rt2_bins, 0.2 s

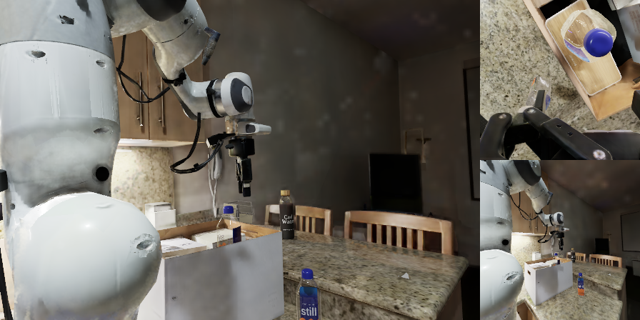R 504 230 379, 3 0 -100, 62 78 2, 88. Camera -91 -343 460, 71 70 3, 70 -71 -4

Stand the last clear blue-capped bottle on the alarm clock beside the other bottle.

0 137 112 119 129 128 129 0
